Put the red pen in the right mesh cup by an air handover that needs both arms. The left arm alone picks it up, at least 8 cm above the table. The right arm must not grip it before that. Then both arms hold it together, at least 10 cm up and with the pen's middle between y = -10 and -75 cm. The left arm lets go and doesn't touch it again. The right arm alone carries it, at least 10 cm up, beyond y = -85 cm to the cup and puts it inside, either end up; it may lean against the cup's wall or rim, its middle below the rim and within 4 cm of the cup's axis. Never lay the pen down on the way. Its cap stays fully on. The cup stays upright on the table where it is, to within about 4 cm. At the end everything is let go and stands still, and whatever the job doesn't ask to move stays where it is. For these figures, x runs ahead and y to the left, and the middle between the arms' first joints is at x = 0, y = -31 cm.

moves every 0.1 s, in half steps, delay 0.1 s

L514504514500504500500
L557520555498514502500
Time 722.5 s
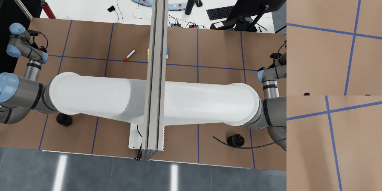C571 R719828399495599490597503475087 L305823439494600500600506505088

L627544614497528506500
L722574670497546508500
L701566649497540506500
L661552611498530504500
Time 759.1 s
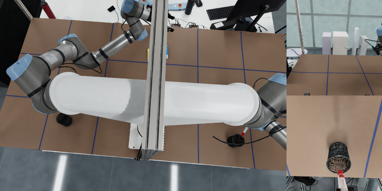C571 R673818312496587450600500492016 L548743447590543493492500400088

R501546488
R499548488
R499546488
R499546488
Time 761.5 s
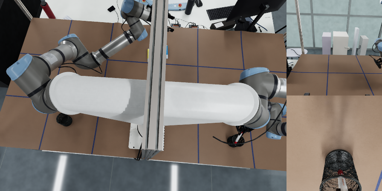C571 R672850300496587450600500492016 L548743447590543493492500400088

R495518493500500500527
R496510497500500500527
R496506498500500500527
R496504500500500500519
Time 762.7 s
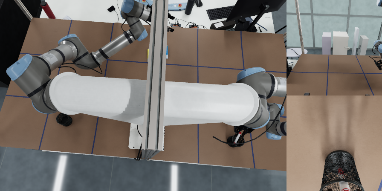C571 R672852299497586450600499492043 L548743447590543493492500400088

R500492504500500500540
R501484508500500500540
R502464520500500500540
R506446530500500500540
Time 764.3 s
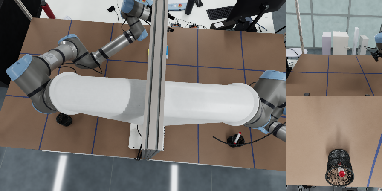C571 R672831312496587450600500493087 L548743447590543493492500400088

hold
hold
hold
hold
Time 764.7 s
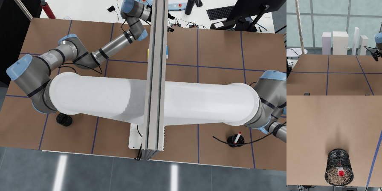C571 R673831312496587450600500493087 L548743447590543493492500400088

hold
hold
hold
hold
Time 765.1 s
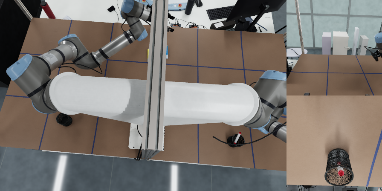C571 R673831312496587450600500493087 L548743447590543493492500400088

hold
hold
hold
hold
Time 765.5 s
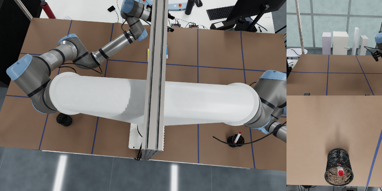C571 R673831312496587450600500493087 L548743447590543493492500400088

hold
hold
hold
hold
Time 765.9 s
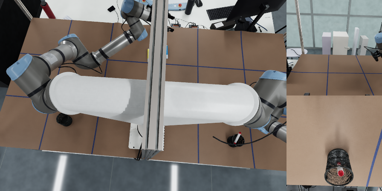C571 R673831312496587450600500493087 L548743447590543493492500400088

done
